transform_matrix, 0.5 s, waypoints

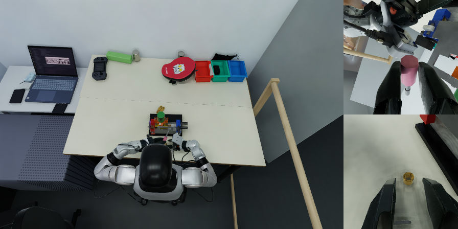R 242 -33 28, 23 84 -49, 96 -27 -2, 29. L 213 -6 144, 35 -88 -31, 79 46 -40, 17. Camera -155 -40 1126, 48 0 -88, 3 -100 2
right matrix: 0.144 0.964 0.225 0.242 0.470 -0.267 0.841 -0.033 0.871 -0.015 -0.491 0.028; gripper: 0.029
left matrix: -0.501 0.792 0.349 0.213 0.109 0.457 -0.883 -0.006 -0.859 -0.404 -0.315 0.144; gripper: 0.017

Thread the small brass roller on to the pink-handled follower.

right matrix: 0.125 0.968 0.217 0.245 0.485 -0.250 0.838 -0.023 0.866 0.000 -0.501 0.011; gripper: 0.027
left matrix: -0.501 0.792 0.348 0.213 0.110 0.457 -0.882 -0.006 -0.858 -0.404 -0.316 0.144; gripper: 0.000
